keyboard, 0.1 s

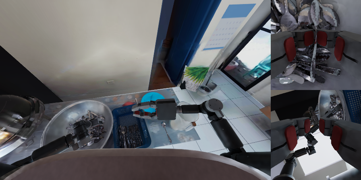R -13 562 281, -97 22 8, 18 92 -34, 31. L -363 901 309, -12 94 32, 94 0 34, 5. Base. Head 0 50. Camera 933, 0 77 63, 100 0 0

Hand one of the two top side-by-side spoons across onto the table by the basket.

R> z6 L> x1
